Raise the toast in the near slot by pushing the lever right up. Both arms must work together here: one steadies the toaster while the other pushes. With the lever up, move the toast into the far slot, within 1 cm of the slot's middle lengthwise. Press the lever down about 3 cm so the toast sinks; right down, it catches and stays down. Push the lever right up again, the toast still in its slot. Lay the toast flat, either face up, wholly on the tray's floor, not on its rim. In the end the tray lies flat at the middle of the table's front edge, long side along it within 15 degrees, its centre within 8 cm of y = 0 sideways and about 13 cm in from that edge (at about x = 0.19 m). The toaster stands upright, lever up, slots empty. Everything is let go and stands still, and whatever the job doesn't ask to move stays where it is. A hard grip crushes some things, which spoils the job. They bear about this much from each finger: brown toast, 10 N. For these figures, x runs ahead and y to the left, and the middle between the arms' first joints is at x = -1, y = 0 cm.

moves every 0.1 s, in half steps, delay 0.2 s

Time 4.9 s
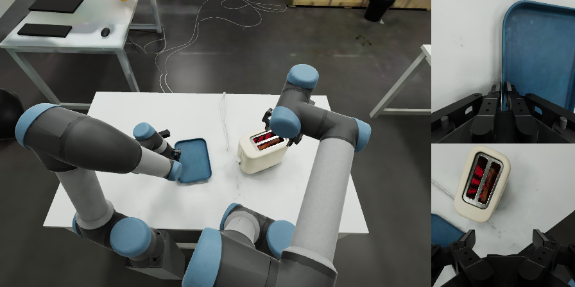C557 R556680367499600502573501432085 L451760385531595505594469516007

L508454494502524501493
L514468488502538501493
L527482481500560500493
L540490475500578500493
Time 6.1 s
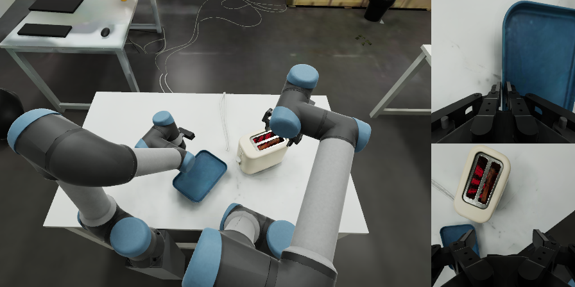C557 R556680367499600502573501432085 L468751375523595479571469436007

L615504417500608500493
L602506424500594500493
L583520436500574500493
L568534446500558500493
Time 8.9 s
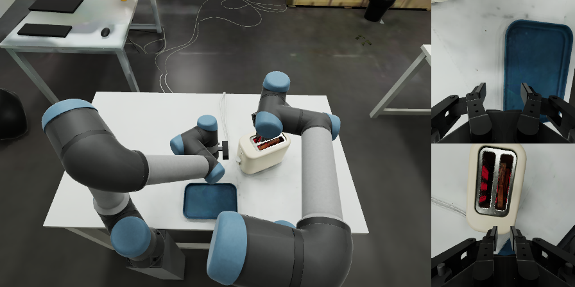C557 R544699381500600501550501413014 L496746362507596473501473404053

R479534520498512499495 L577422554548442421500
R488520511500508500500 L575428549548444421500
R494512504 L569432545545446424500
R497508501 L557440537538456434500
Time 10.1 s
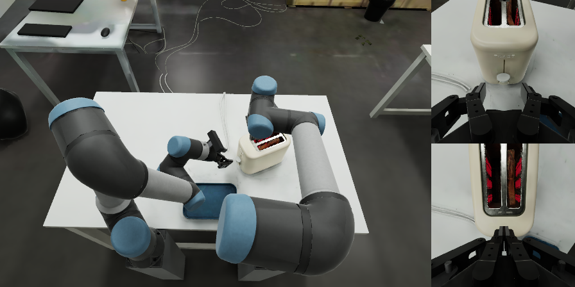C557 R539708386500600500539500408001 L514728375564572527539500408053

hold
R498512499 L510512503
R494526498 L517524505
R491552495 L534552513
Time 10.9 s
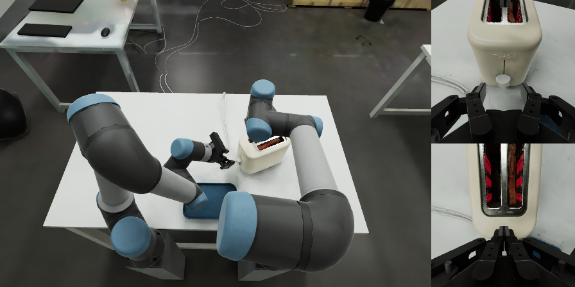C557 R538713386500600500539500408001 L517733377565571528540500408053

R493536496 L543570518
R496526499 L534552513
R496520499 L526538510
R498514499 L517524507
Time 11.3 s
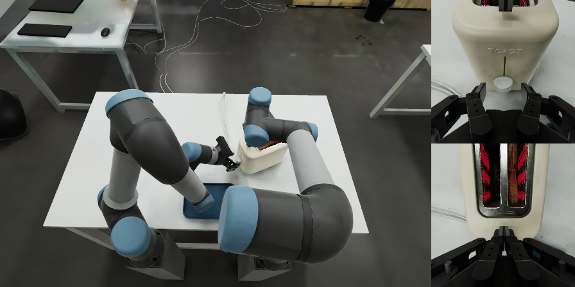C557 R537720385500600500539500408001 L524743379565571528540499408053

R498512499 L511514506
R500508500 L507508504
R500506500 L505504504
R500504500 L504500501
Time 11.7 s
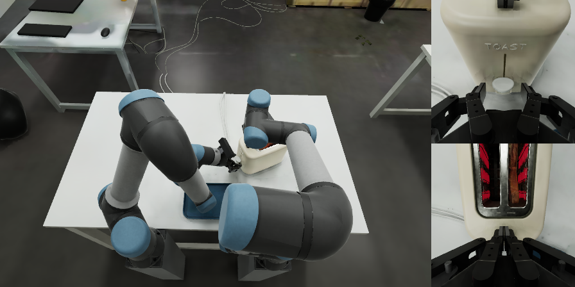C557 R537722385500600500539500408001 L526747380565571528540499408053

R501504498 L504500501
R501504498
R501504498
R501504498
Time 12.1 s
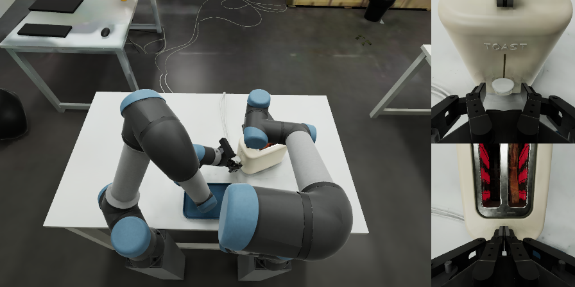C557 R537722385500600501539501408001 L526748380565571528540500408053

R501504498
R501504498
R501504498
R501504498
R501504498
R501504498
R501504498 L498498499500500500464
R501504498 L498498499500500500464
R501504498 L498498499500500500464
R501504498
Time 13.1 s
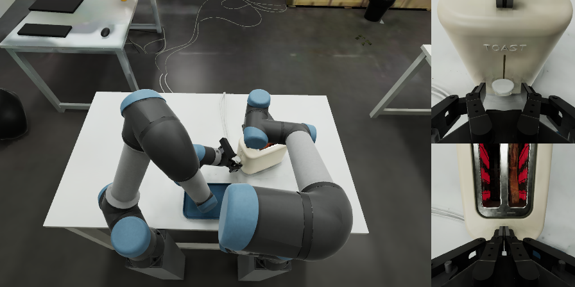C557 R537722385500600501539501408001 L526748380565571528540500408053

R501506498 L499496502500500500477
R501506498 L496492499500500500486
R501504498 L496482499500500500486
R501504498 L496472499500500500486
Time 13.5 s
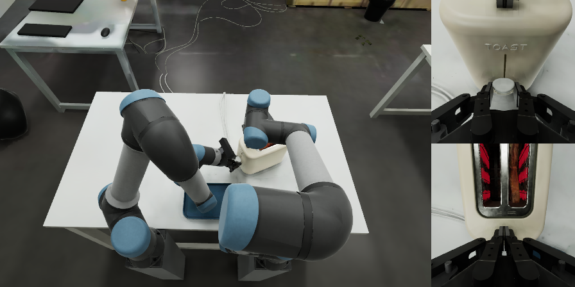C557 R537722385500600501539501408001 L526747380565571528540500408031

R501504498 L496458499
R501504498 L496450499
R501504498 L496446499
R501504498 L496444501
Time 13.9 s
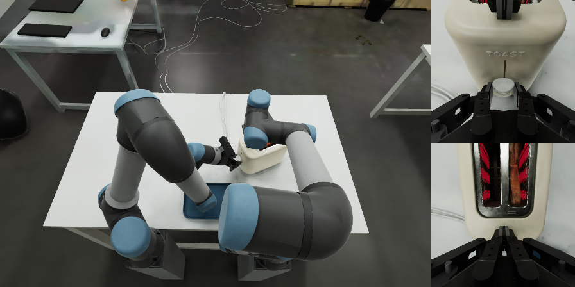C557 R537722385500600501539501408001 L526744380565571528540500408031

R501504498 L496452501
R501504498 L496460501
R501504498 L496472501
R501504498 L496482501
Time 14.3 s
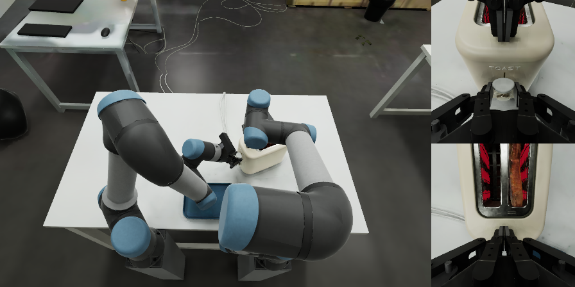C557 R537722385500600501539501408001 L526737380565571528540500408031

R501504498 L496492501
R501504498 L496498501
R501506498 L500500500
R502506501
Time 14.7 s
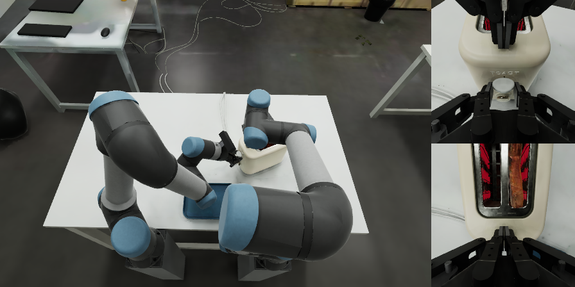C557 R536722385500600501539501408001 L526735380565571528539500408031

R502506501
R502504501
R502504501
R500504500
R500504500
R500504500
R502504501
R500504500
R500502500
hold
R500500500
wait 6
R500484500498500499540
R500468500498500499540
R506442502500500500540
R513416504500500500540
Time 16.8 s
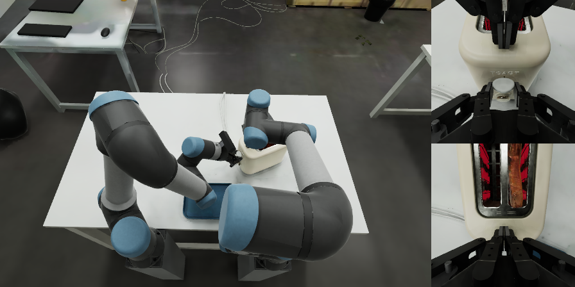C557 R536721385500600500539500408001 L526735380565571528540500408031

R541420511504498501529
R568428518508498502514
R600450524511496504500
R623468529513494504500
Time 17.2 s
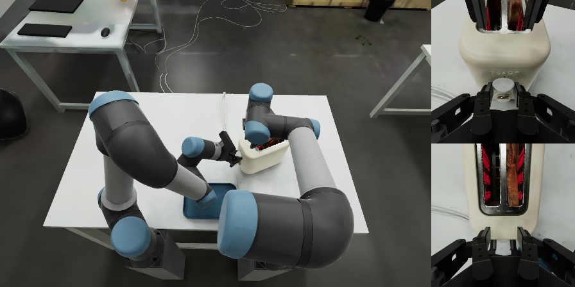C557 R538714385499600500540500408041 L526735380565571528540500408031

R625484530513494504500
R619494528513496504500
R592514521510496503500
R567534515508498502500
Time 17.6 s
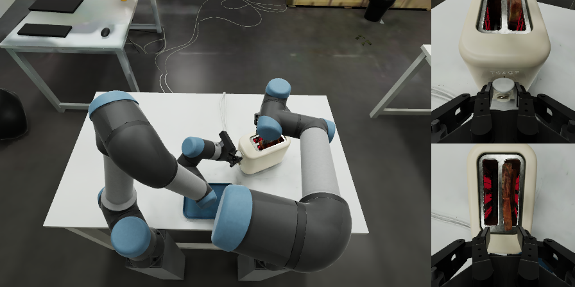C557 R551710388497600504541505409042 L526735380565571528540500408031

R541554509
R523566505
R514560502
R508548501
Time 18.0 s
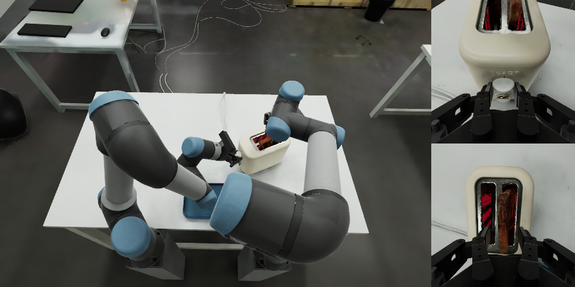C557 R559713390496600507543508410042 L526735380565571528540500408031

R504532499
R503520499
R502510501
R502506501
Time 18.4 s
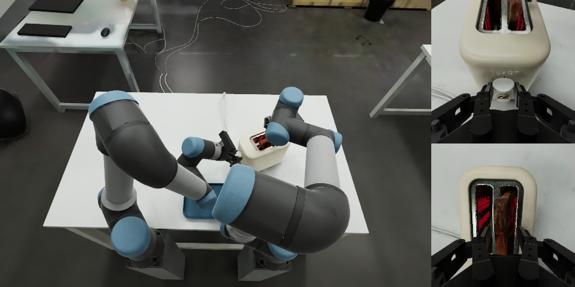C557 R560719390496600508543509410042 L526735380565571528540500408031

hold
hold
hold
R502500501500500500472
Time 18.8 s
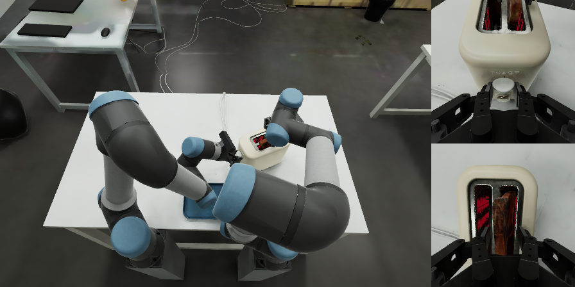C557 R560720390496600508543509410042 L526735380565571528540500408031

R502498501500500500472
R502498501500500500472
hold
R500498500500500500485
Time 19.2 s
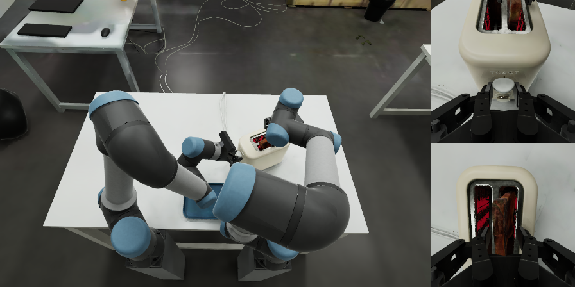C557 R561720390496600508543509410035 L526735380565571528540500408031

hold
R500478500
R499458502
R499426502
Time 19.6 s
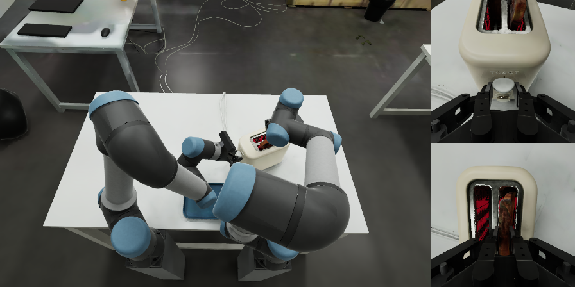C557 R561720390496600508542509410014 L526735380565571528540500408031

R501400504
R501390504
R499388504
R496406513
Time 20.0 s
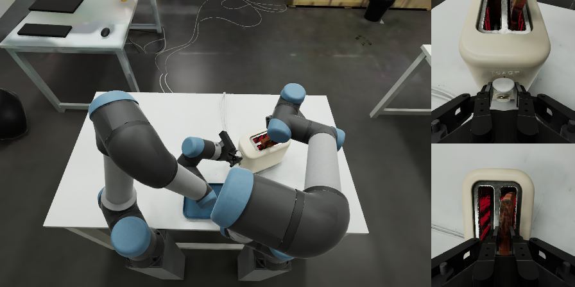C557 R561714390496600507542509410014 L526735380565571528540500408031

R493426523
R487452546
R482470563
R482484563
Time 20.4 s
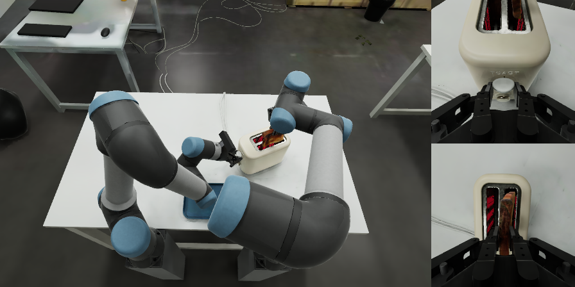C557 R561702392496600507542509410014 L526735380565571528540500408031

R484490558
R489494541
R494496525
R495496515
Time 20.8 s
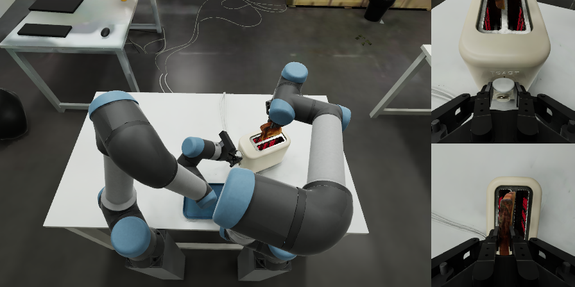C557 R559700398496600508542509410014 L526735380565571528540500408031

R497498510
R498498506
R499498504
R499498504
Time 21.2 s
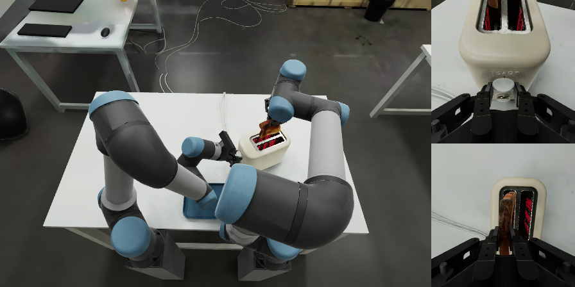C557 R558700400495600508542509410014 L526735380565571528540500408031

hold
hold
hold
R500510500
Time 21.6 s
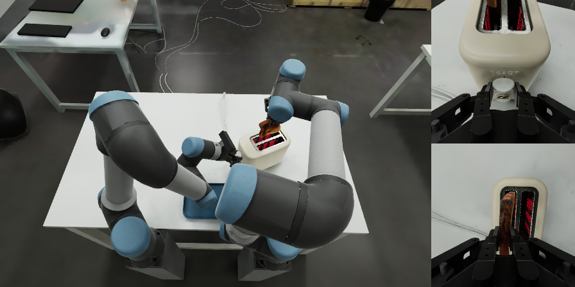C557 R558700401496600508542509410014 L526735380565571528540500408031

R501522498
R501546498
R501570496
R502588494
R500600494
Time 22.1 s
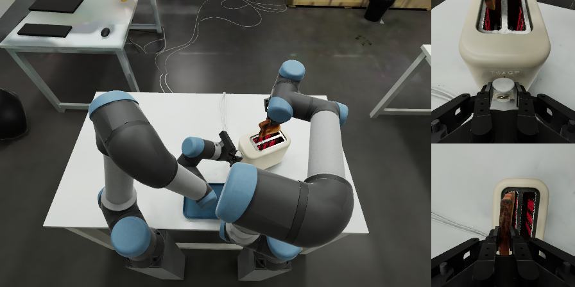C557 R558701401496600508543509410014 L526735380565571528540500408031

R501598492
R501594490
R501576490
R501558490
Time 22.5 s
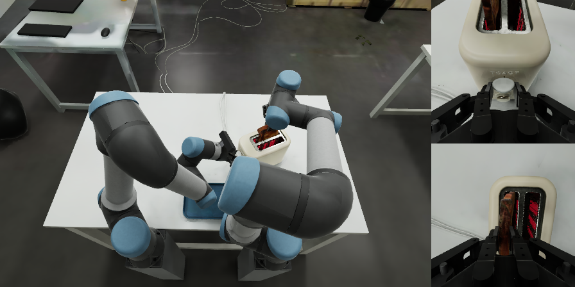C557 R558712401496600509543509410014 L526735380565571528540500408031

R501538492
R502524494
R502516494
R502512494
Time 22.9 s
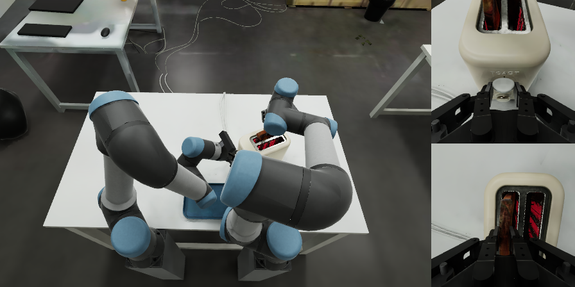C557 R558719401496600509543509410014 L526735380565571528540500408031

R502508494
R500508494
R500506494
R499504496
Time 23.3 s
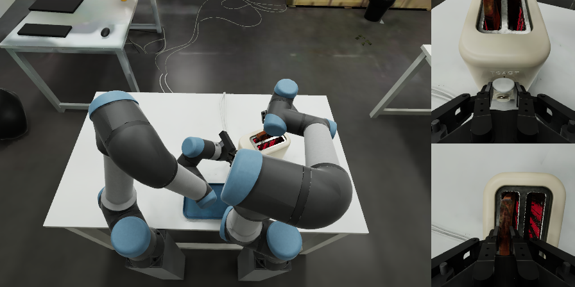C557 R558720401496600509543509410014 L526735380565571528540500408031

hold
hold
hold
R500500500500500500530
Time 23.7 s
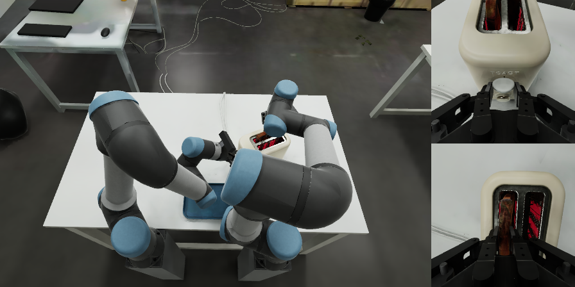C557 R558721400496600508543509410014 L526735380565571528540500408031

R500500500500500500530
R500500500500500500530
R500500500500500500530
R500504500500500500517
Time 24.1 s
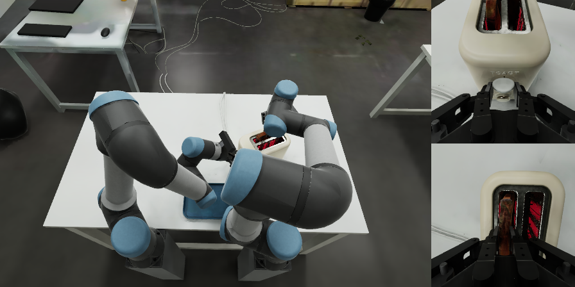C557 R558721400496600508542509410020 L526735380565571528540500408031

R500508500
R500514500
R499516502 L500502500
R499516502 L500510500
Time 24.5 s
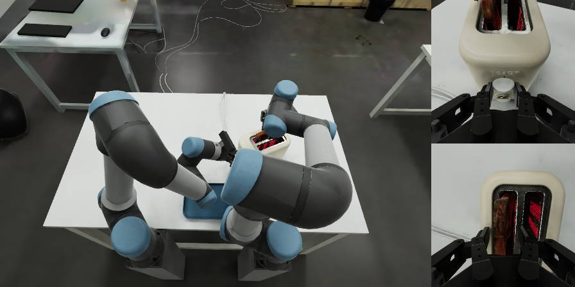C557 R558721400496600508542509410044 L526735380565571528540500408031

R499512502 L500520500
R499508502 L500532500
R500506500 L500540500
L500544500
